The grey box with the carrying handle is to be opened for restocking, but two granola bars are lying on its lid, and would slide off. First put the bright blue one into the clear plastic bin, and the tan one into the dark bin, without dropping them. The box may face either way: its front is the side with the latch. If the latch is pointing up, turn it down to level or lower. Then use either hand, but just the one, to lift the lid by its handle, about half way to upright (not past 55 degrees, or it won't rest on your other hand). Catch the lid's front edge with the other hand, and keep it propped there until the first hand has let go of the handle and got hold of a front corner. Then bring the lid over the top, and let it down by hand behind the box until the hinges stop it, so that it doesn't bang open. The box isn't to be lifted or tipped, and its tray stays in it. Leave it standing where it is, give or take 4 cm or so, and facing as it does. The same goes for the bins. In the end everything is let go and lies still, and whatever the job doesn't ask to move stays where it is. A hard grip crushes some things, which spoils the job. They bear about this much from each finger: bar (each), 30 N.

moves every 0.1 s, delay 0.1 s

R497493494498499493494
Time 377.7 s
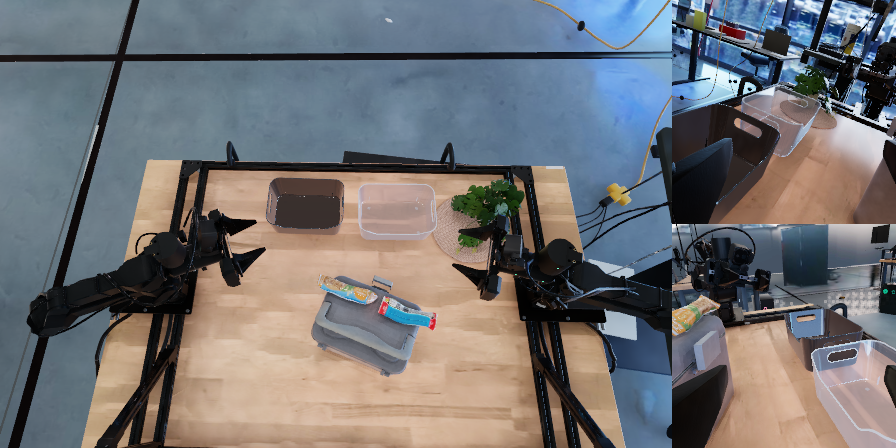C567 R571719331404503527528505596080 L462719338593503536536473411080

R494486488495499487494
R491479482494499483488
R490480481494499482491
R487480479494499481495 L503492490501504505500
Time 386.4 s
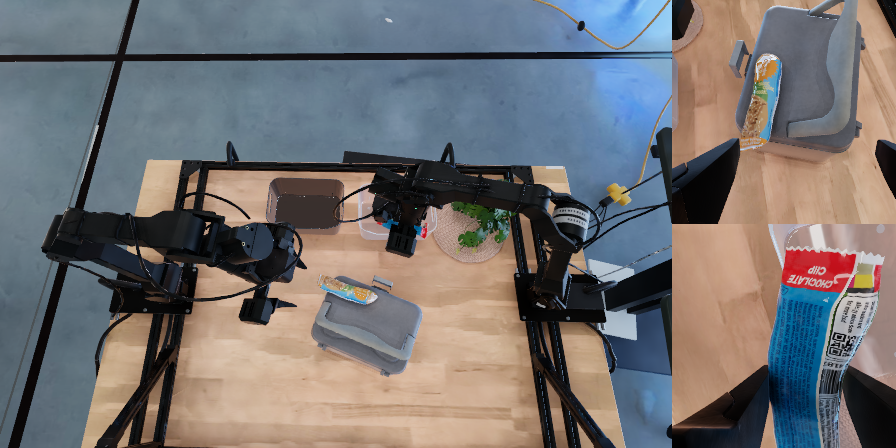C567 R545736351492599506528496596035 L489696302565575486479500402069

R502519531499498498500 L531502508504504511500
R502522528499498498500 L530505508503504512500
R502524525499498497500 L528508507503504512500
R501523521499498497500 L524509505503504511500
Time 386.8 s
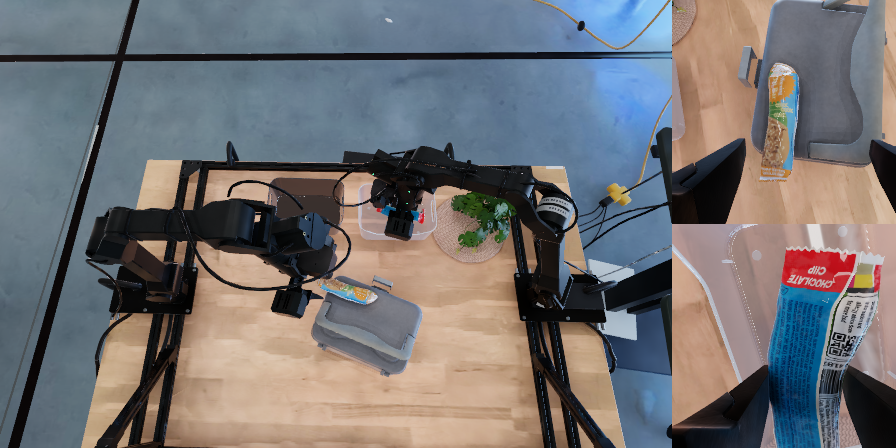C567 R546744363495600504525497597035 L501697305551585487473501404065

R500514513 L515505503502502507500
R500514506 L508505502502501506500
R499515502 L506507502502501506500
R500516502500499499500 L505507502502502505500
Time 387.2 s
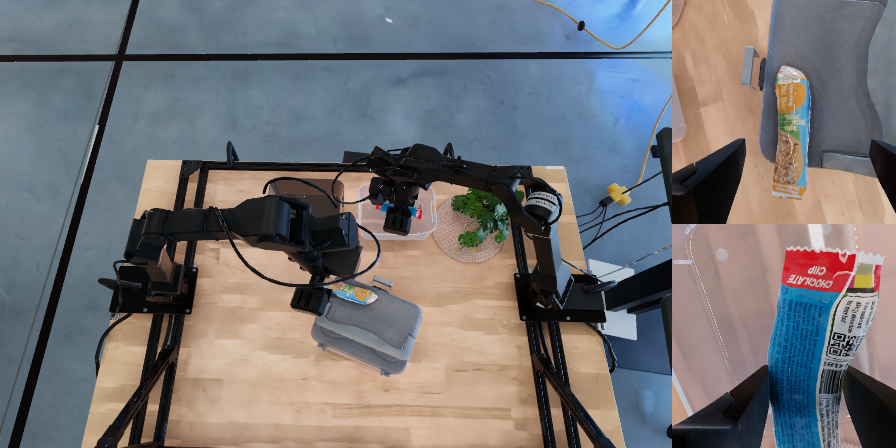C567 R546751367497600504523497597035 L507700306541590487470500405065

R500513501 L504506501501502504500
R500509502 L504504501500501504500
R501508501 L503504500500501503500
R501507501 L502503500500500503500
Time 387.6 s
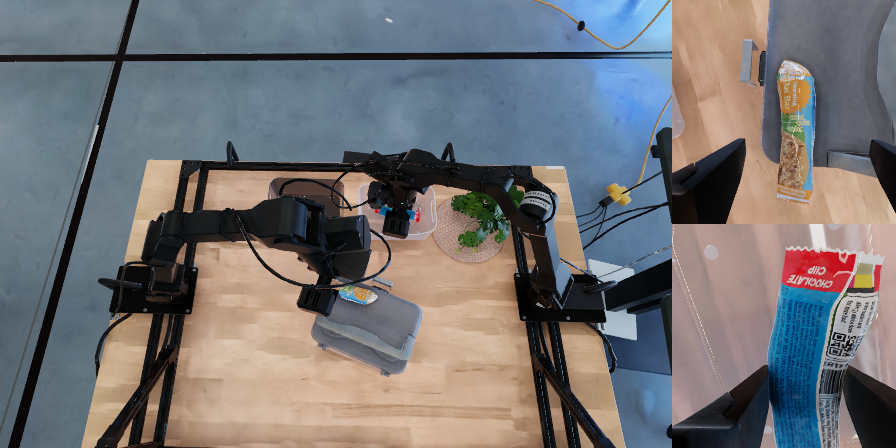C567 R546756368497600503523497597035 L509702307535593488468500405065

R500506500 L502502500
R500505501500500499500 L501502501501500502500
R500505500 L501503501
R501505501 L502503501501501502500
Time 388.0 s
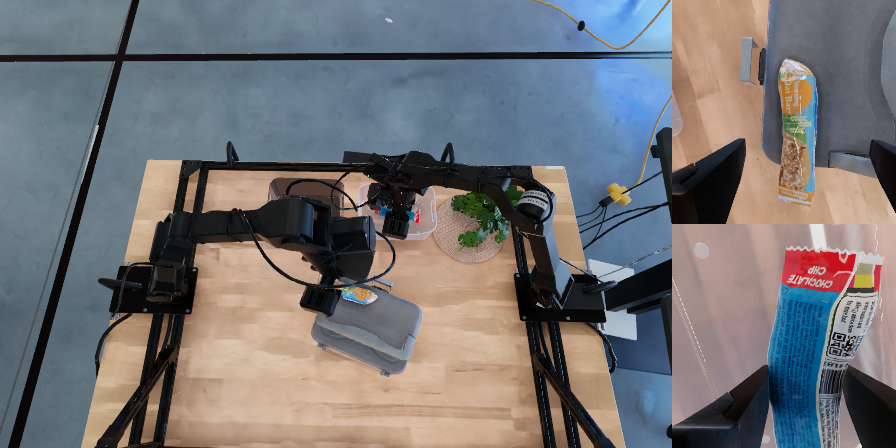C567 R546758368498600503523497597035 L510703307532594488468500405065

R500503500
R500502500499499500514
R500501500499499500510
R500500500500500500506
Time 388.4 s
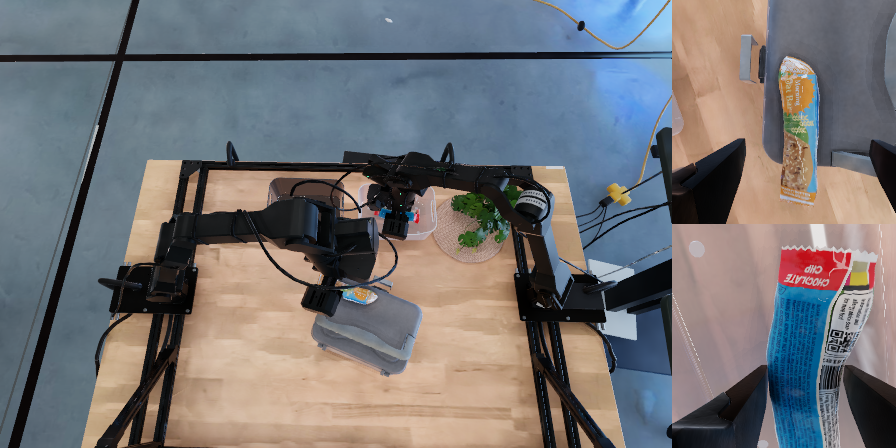C567 R546759368498600503522498598041 L510704307531594489467500406065

hold
hold
hold
hold
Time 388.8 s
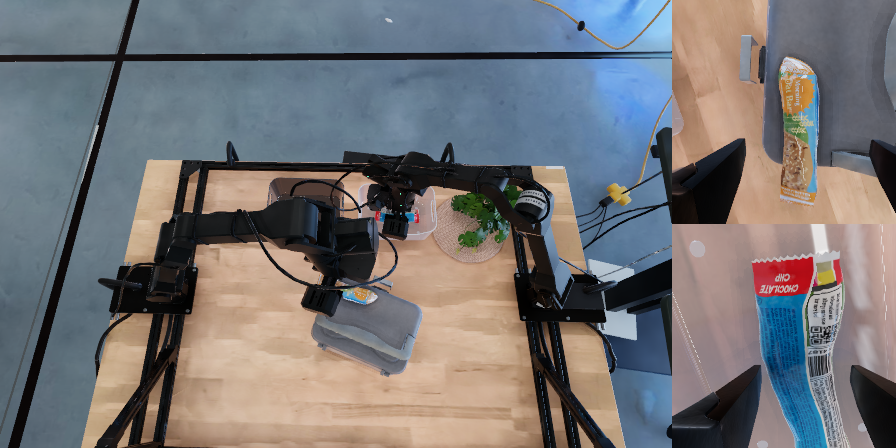C567 R546760368498600503522498598045 L510704307531594489467500406065

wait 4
R501485500 L501515499501500504500
R501471499 L502530499502499508500
R500475500 L501525499502499506500
R500476501 L501523499502499506500
R500470500 L501524500503499506500
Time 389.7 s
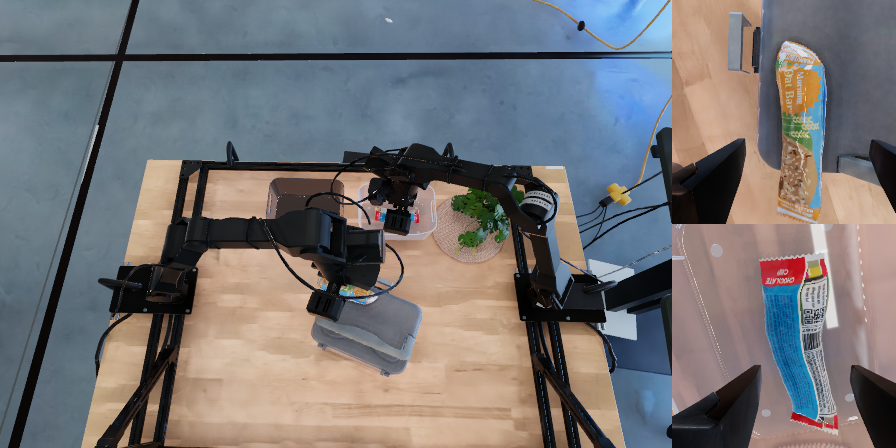C567 R546751368498600503522498598045 L510712307523597491467499405065

R500469500 L501523501502499506500
R501470500 L500520500501499504500
R500469500 L500514500
R500476500 L500510500
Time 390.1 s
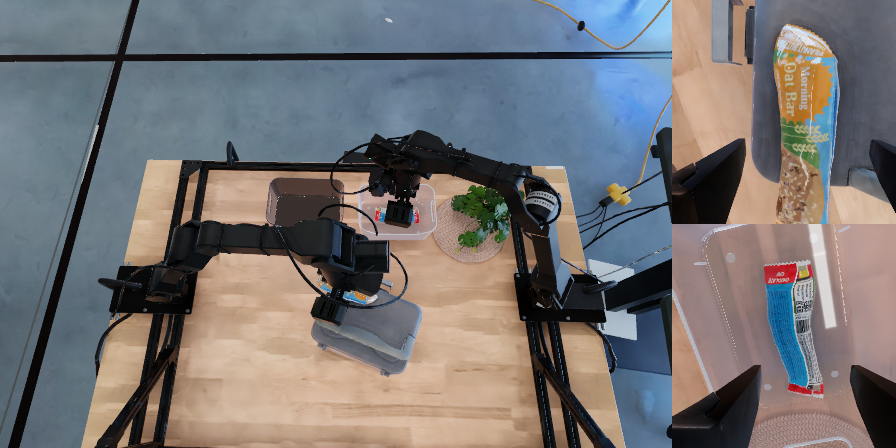C567 R546739368498600503522498598045 L511721307517598493468499405065

R500489500 L500509501
L500511501
L500508500501500501494
L500503500501500501494
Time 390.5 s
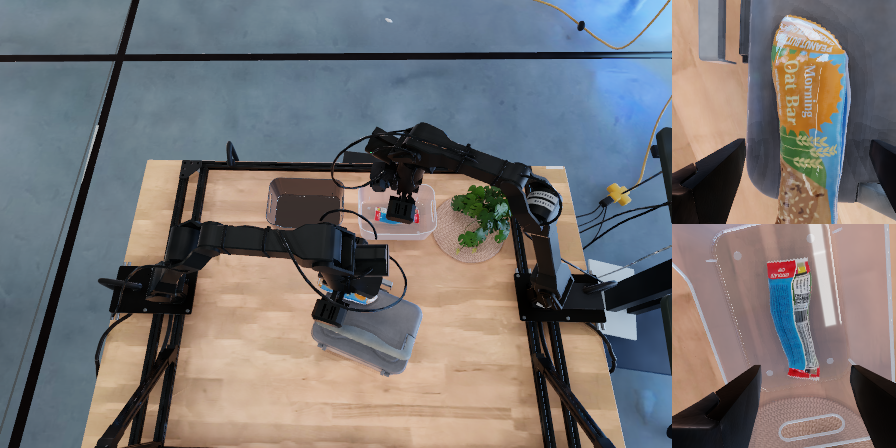C567 R546734368498600503522498598045 L511725307517598493468499405064

L500500500500500500488
L499501501500500500488
L499501501500500500488
L500499501500500500488
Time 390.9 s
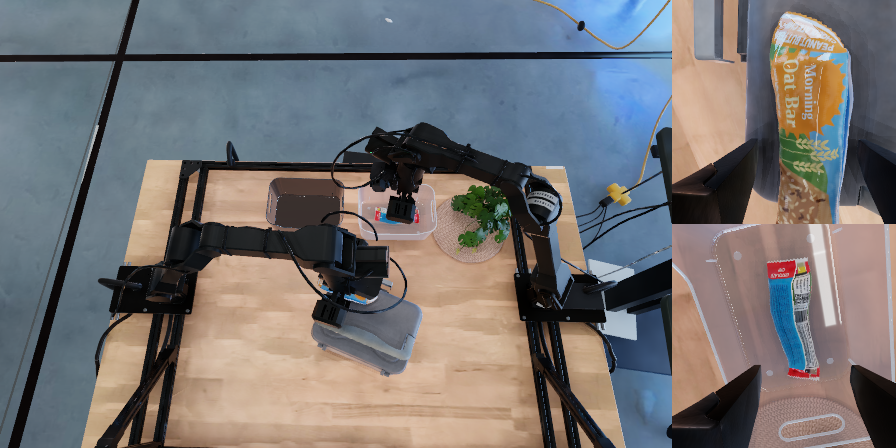C567 R546734368498600503522498598045 L511725307517598494468500405050

L500499500500500500488
L501499500500500500488
L500501500500500500488
L500500500500500500488
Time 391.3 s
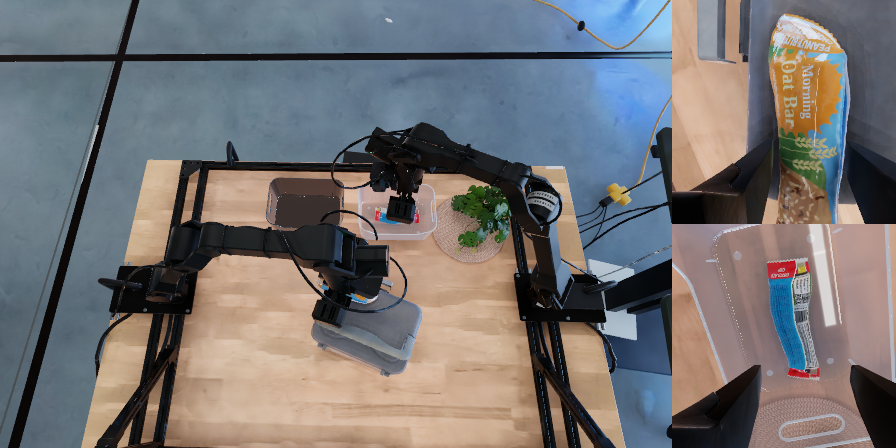C567 R546734368498600503522498598045 L511725307517598494468500405034

L500501500500500500488
L500500499500500500488
L500500500500500500488
L500500500500500500494
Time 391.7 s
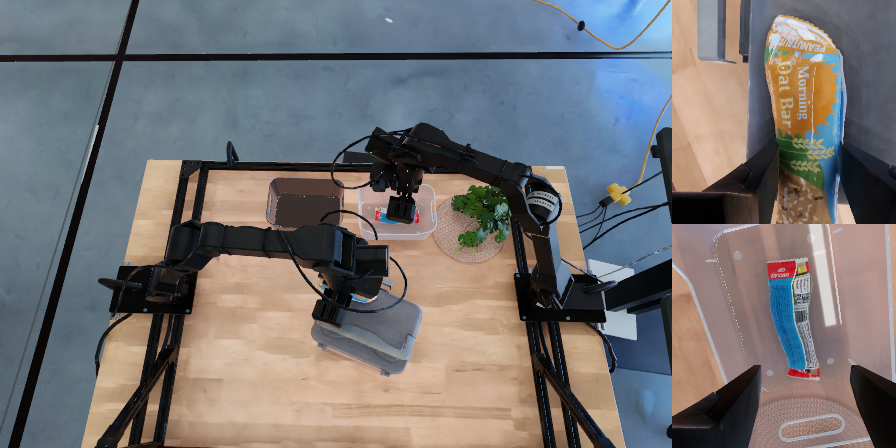C567 R546734368498600503522498598045 L511725307517598494468500405028

L500500501500500500494
L500493500500500500494
L500487500500500500504
L500486499
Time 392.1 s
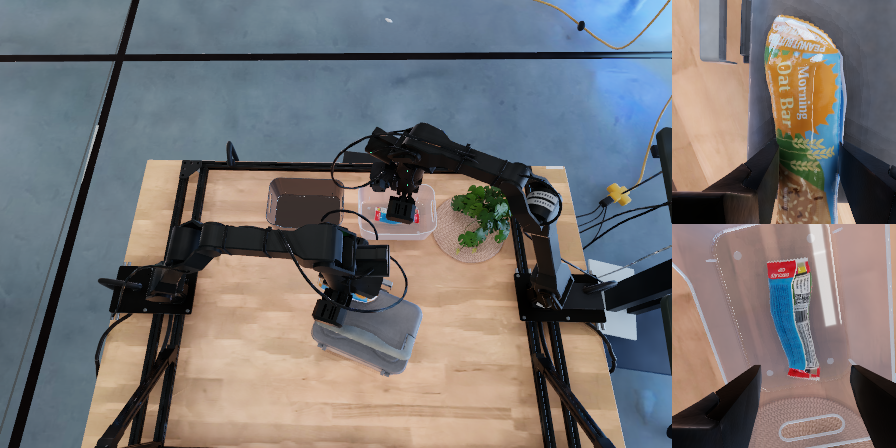C567 R546734368498600503522498598045 L511724307517598494468500405028

L499492500
L500495500
L500494500
L500493500
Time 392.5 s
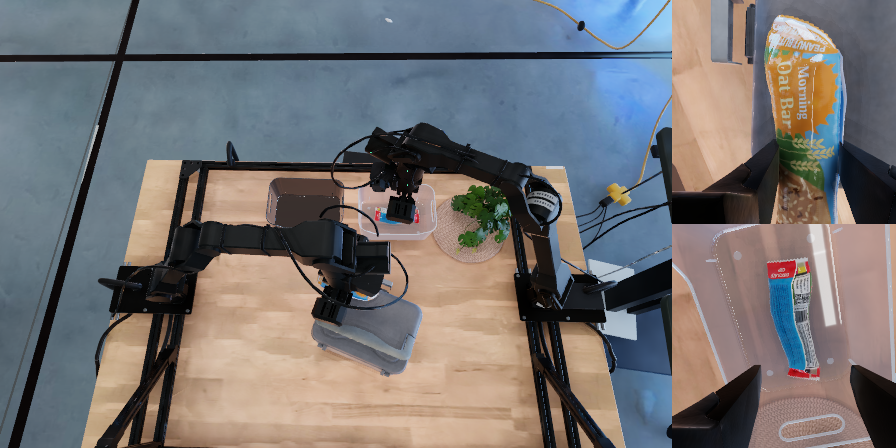C567 R546734368498600503522498598045 L511720307517598494468500405028

L499494500
L500494500
L500494500
L500495500
